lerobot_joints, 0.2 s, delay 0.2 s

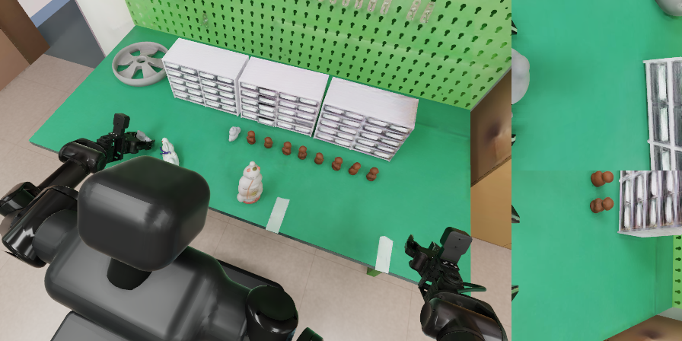R joints 131 -72 -92 -108 -90 1 1, 395 -562 194, 76 2 -64, 3 -100 0, 53. L joints 6 51 -4 -79 44 22 -12, 488 504 22, 78 -8 -62, -10 -100 0, 81. Camera -16 -218 1040, 46 20 -87, 39 -92 0
{"right_j1.pos": 131.3, "right_j2.pos": -72.4, "right_j3.pos": -92.5, "right_j4.pos": -107.6, "right_j5.pos": -89.7, "right_j6.pos": 0.7, "right_j7.pos": 1.4, "right_grip.pos": 49, "left_j1.pos": 6.3, "left_j2.pos": 50.8, "left_j3.pos": -4.1, "left_j4.pos": -79.3, "left_j5.pos": 44.5, "left_j6.pos": 22.0, "left_j7.pos": -11.6, "left_grip.pos": 75}

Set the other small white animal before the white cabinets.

{"right_j1.pos": 131.3, "right_j2.pos": -72.4, "right_j3.pos": -92.5, "right_j4.pos": -107.6, "right_j5.pos": -89.7, "right_j6.pos": 0.7, "right_j7.pos": 1.4, "right_grip.pos": 50, "left_j1.pos": 8.6, "left_j2.pos": 52.7, "left_j3.pos": -1.7, "left_j4.pos": -83.3, "left_j5.pos": 46.5, "left_j6.pos": 24.1, "left_j7.pos": -10.2, "left_grip.pos": 36}
